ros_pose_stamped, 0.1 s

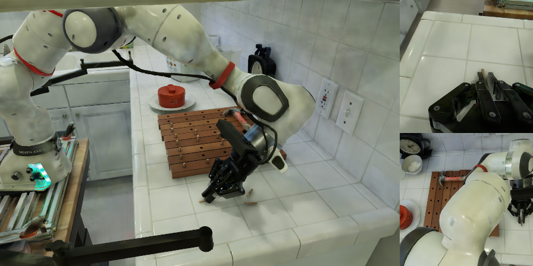R 476 -325 15, -71 -9 -70, -13 99 1, 15. Camera 344 -796 500, 19 83 -52, 97 -23 0
pose: {position: {x: 0.4755, y: -0.3247, z: 0.0148}, orientation: {x: 0.062, y: -0.919, z: 0.023, w: 0.389}}
gripper: {position: 0.0148}

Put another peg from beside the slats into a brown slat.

pose: {position: {x: 0.4734, y: -0.3264, z: 0.0130}, orientation: {x: 0.058, y: -0.919, z: 0.024, w: 0.390}}
gripper: {position: 0.0145}
